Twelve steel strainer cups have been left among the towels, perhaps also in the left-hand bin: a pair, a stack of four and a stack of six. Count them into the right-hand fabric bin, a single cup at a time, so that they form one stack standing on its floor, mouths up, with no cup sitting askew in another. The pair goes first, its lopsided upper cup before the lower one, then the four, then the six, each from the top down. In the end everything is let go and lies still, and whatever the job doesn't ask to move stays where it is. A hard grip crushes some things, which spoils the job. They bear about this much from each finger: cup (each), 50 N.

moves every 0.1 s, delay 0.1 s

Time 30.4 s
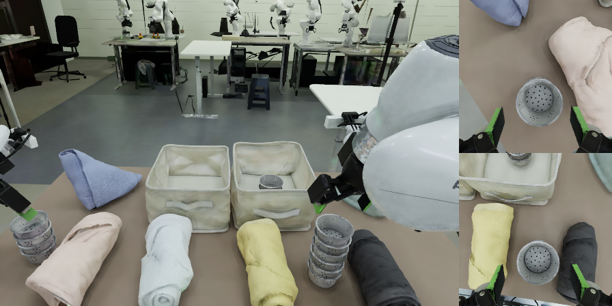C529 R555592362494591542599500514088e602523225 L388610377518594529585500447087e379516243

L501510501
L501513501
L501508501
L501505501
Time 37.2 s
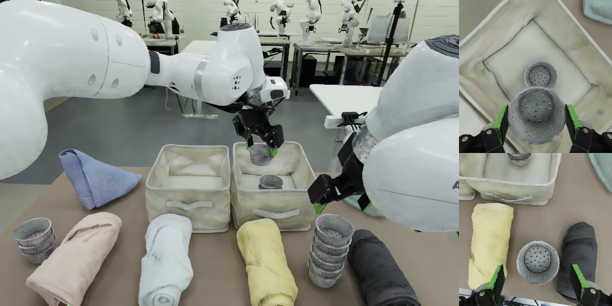C529 R555592362494591542599500514088e602523225 L526597429526594523575495434075e429529325

L498497501
L498497501
L499498500
hold
hold
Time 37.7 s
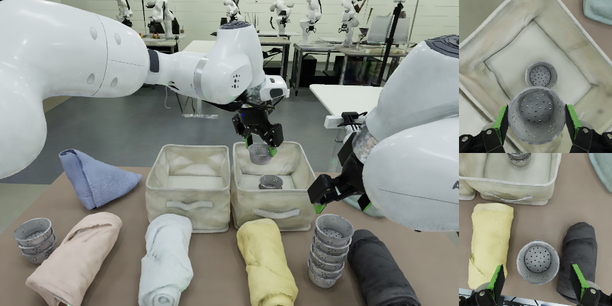C529 R555592362494591542599500514088e602523225 L525596429526594523575495434075e430530326

hold
L506508504
L512516507
L519526511
L521528512
L517526510
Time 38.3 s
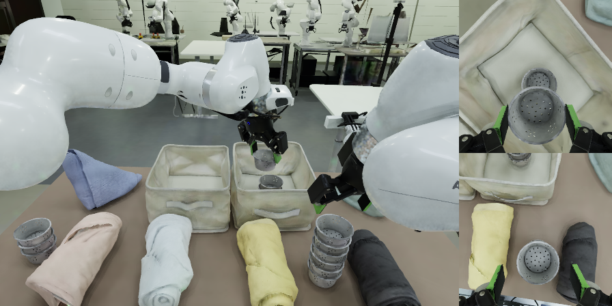C529 R555592362494591542599500514088e602523225 L531606432526594523575495434074e433536329

L513522508
L507512505
L504510503
L502511502
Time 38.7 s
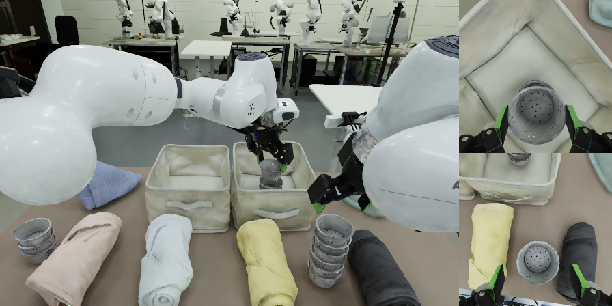C529 R555592362494591542599500514088e602523225 L535612434526594523575495434074e437542332

L501511502
L501508502
L500503500
L500506500
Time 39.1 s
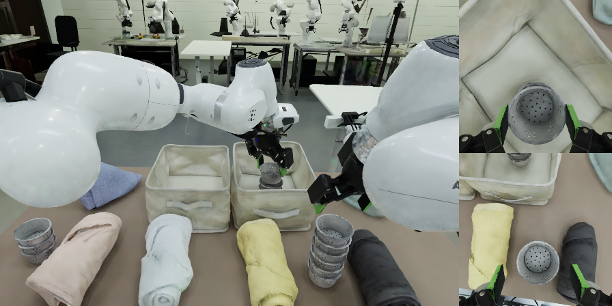C529 R555592362494591542599500514088e602523225 L535616434526594523575495434074e437543333

L500509500
L500509501
L500508501
L500507501
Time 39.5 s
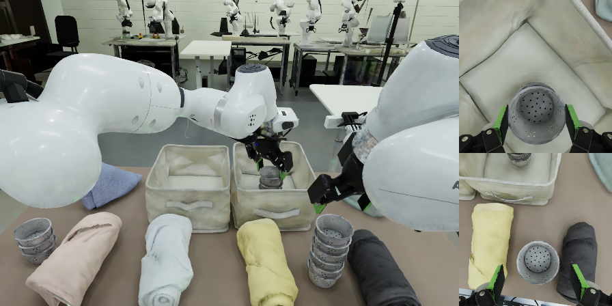C529 R555592362494591542599500514088e602523225 L535619434526594523575495434074e438544333

L500508501
L500506501
L500503501500501500514
L500502500500501500512
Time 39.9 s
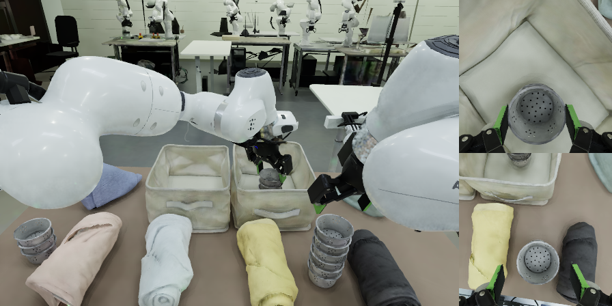C529 R555592362494591542599500514088e602523225 L535621434526594523575496434075e438544333

L500502500500500500512
L500502500500500499506
hold
hold
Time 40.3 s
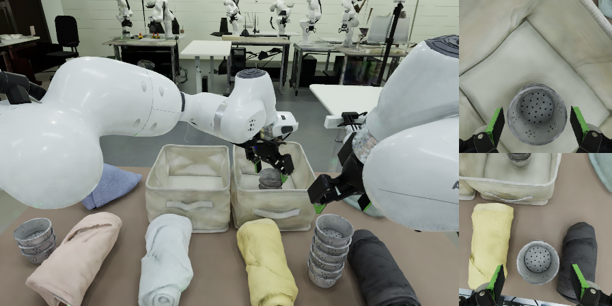C529 R555592362494591542599500514088e602523225 L535622434526594523575495433087e438544333

hold
hold
hold
hold
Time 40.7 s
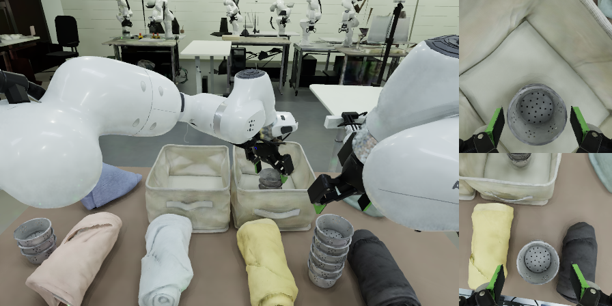C529 R555592362494591542599500514088e602523225 L535622434527594523574495433087e437544333

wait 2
L500486500
L500473500
L491456497500499501500
L483452494
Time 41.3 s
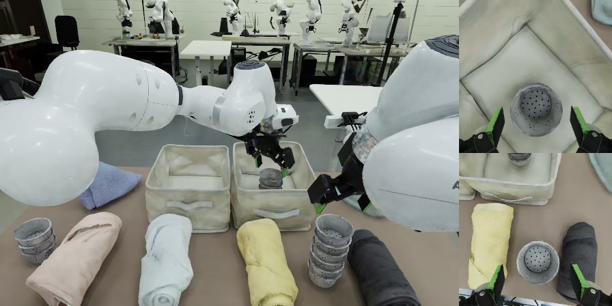C529 R555592362494591542599500514088e602523225 L534611434527593523574495433087e435540331

L474464491500498501500
L471479488
L470493487500498501500
L469493488
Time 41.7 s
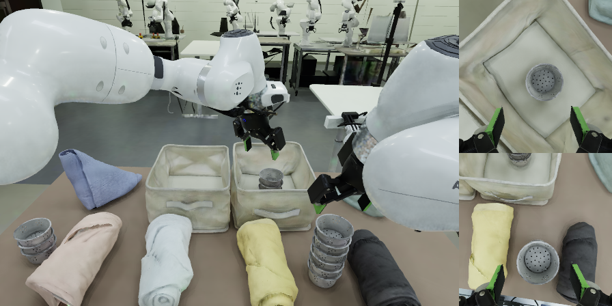C529 R555592362494591542599500514088e602523225 L523600430525594524576496435087e428529325

L467493487
L466495487500499500500
L467499487
L468500487500499500500
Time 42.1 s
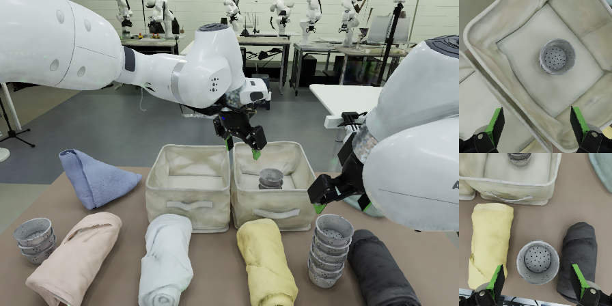C529 R555592362494591542599500514088e602523225 L511597425524594524577496436087e421521318

L467501487500498500500
L466501487
L467502487
L468503487501499500500
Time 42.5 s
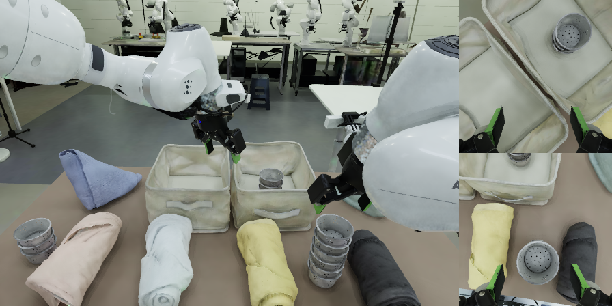C529 R555592362494591542599500514088e602523225 L495598419524594524578497438087e413514308

L467504488
L467505487501498500500
L467504487
L468504487
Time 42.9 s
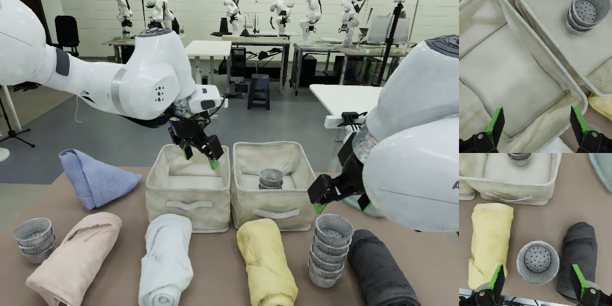C529 R555592362494591542599500514088e602523225 L481599414523594526580498440087e406509300

L468504487500499500500
L467504488
L468504488500498500500
L468503488
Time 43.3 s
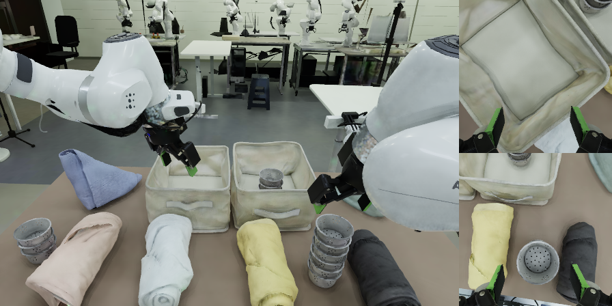C529 R555592362494591542599500514088e602523225 L468601408522594526581498441087e400507292

L468504488501499501500
L468504487
L468504487501499500500
L467503488
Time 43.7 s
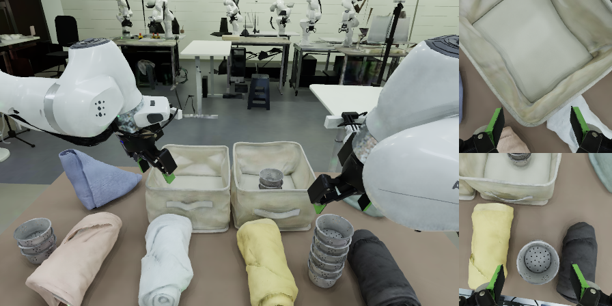C529 R555592362494591542599500514088e602523225 L456603403521594527581499442087e395506284

L467503488500498500500
L468504487
L468503488
L467503488501499501500
